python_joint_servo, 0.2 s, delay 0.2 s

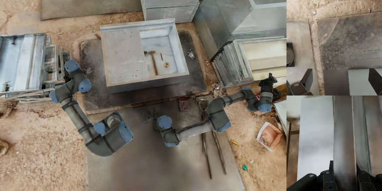R joints -168 -154 -34 14 141 99, 271 -1166 414, 90 -44 6, 9 7 -99, 29. L joints -60 -65 -105 -100 95 -60, 323 338 354, -5 7 -100, 100 -2 -5, 86. Camera -110 -13 1374, 30 -9 -95, -11 -99 5
right.servo_j([-2.926, -2.689, -0.598, 0.241, 2.469, 1.735])
right.gripper.move(0.029)
left.servo_j([-1.046, -1.139, -1.836, -1.742, 1.659, -1.040])
left.gripper.move(0.086)

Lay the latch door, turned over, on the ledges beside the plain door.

right.servo_j([-2.925, -2.685, -0.597, 0.240, 2.467, 1.731])
right.gripper.move(0.000)
